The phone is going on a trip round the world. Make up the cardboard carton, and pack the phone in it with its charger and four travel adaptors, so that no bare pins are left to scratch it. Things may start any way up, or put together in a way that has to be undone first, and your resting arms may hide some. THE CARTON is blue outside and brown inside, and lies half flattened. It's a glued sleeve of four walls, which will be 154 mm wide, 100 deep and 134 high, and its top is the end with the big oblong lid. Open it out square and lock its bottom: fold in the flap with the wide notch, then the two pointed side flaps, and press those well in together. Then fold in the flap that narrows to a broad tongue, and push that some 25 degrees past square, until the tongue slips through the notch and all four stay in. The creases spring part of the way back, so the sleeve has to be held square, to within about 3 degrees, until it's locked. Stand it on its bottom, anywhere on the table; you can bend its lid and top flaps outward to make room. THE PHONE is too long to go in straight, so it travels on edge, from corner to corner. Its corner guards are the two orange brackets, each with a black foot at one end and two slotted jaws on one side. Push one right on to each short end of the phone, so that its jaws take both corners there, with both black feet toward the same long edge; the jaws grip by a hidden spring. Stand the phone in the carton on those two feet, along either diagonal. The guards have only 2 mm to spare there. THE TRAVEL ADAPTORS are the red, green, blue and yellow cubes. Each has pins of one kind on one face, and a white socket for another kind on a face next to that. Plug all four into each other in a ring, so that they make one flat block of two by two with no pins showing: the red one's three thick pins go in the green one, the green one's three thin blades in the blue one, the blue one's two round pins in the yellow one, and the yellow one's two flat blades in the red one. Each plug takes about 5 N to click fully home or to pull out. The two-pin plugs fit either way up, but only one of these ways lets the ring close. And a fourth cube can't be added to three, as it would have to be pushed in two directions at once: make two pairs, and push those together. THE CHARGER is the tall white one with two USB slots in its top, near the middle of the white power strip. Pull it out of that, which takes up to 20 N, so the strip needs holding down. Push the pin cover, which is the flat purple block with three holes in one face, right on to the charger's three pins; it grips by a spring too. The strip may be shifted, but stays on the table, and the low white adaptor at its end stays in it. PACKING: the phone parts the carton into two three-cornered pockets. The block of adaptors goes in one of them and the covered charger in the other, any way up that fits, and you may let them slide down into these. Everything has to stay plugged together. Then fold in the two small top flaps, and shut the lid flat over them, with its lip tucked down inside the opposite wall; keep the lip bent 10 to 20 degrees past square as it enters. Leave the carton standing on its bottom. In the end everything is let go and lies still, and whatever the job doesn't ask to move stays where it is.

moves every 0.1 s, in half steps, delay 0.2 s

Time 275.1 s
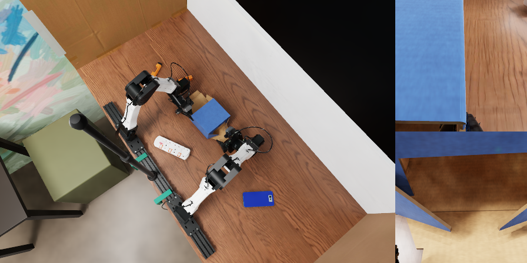C572 R541827352441551563575504566083 L501818371561534428424501435002

R541494478504504495500
R542494479504504495500
R541498481504506495500
R537502483504506495500
R532504483502506497500
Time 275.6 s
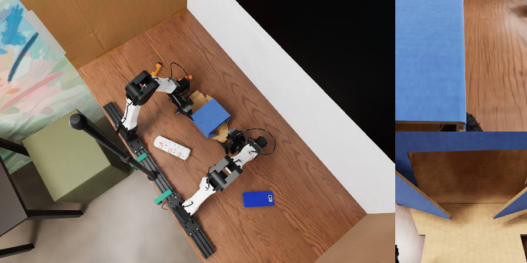C572 R544825349442551563574502567083 L501818371561534428424501435002

R528504486
R528504486
R528504486
R528504486
R524504488
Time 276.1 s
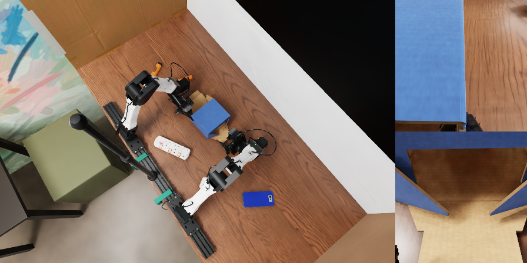C572 R545825349442551564575501567083 L501818371561534428424501435002

R515504493
R506504499
R502504501
hold
hold
